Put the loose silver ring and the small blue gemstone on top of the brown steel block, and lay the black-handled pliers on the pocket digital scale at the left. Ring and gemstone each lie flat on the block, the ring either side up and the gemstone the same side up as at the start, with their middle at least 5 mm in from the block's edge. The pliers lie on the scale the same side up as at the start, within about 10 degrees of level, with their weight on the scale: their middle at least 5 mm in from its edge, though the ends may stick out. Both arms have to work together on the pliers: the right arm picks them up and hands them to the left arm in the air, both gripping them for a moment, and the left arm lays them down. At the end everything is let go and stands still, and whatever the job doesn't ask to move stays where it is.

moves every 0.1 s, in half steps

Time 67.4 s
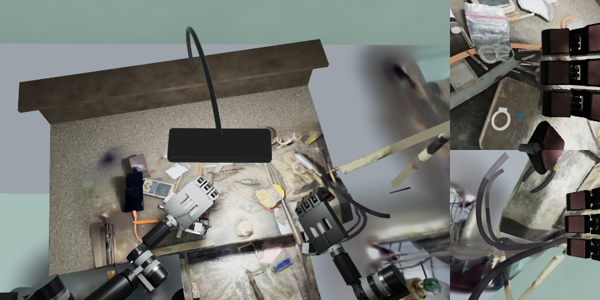C564 R582841348449580530537489592063e638784224 L484847362584553488495485401027e392786264

L492478498502500504532
L490474497503500502509
L489474498503502502500e468498502
L491474499e466496506
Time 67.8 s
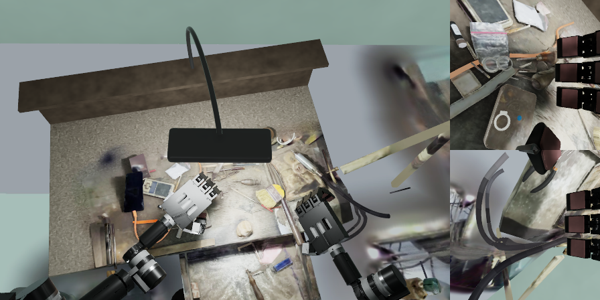C564 R582841348449580530537489592063e638784224 L482842362583555488495487401048e388786263

L492474498502502501500
L492478498502500504500
L489482496508502507500
L486480492511504509500
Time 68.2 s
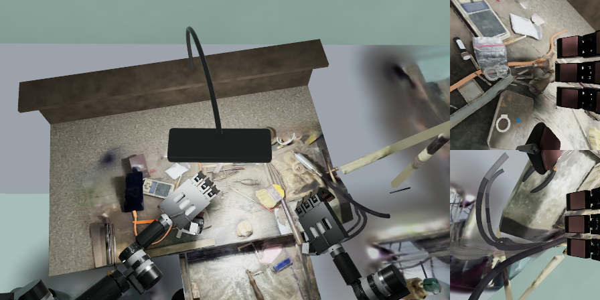C564 R582841348449580530537489592063e638784224 L480837361580559490493491401048e383786261

L483480490512504512500
L483480490512504512500e470496496
L484486488514506515500e467496497
L483488485516506516500
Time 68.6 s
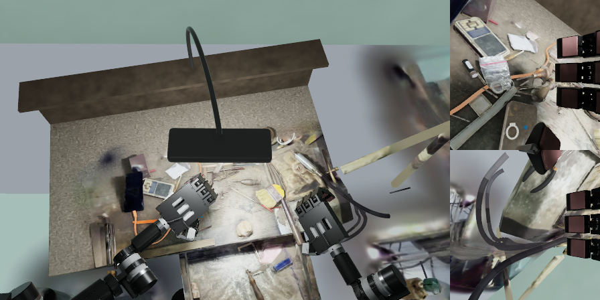C564 R582841348449580530537489592063e638784224 L476833359573568494490501401048e377786260

L484490488514506515500
L484490488514506515500
L480488486518506517500
L483490485515506514500
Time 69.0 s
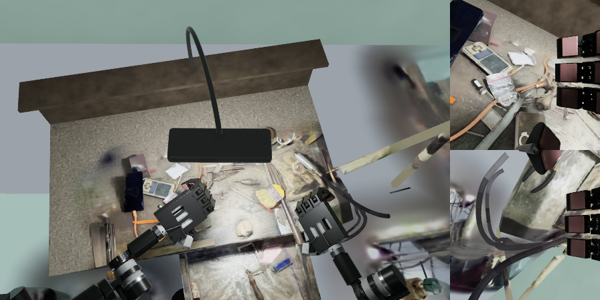C564 R582841348449580530537489592063e638784224 L472830356563577500485512402048e373785257

L482490487515506514500e472494497
L480490486516506516500e470492496
L485490486512504514500
L484490488514506515500
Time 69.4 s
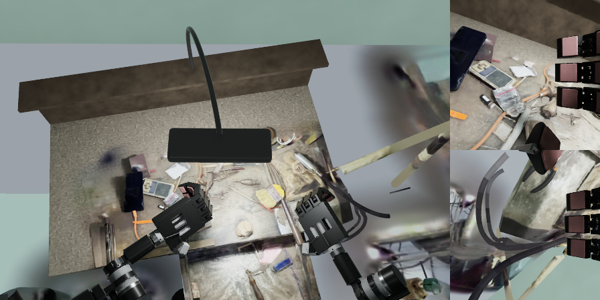C564 R582841348449580530537489592063e638784224 L468828353554584507478522405048e368784255

L483488485516506516500
L482490487514506515500
L482492487514506515500e475492495
L481490489518506517500
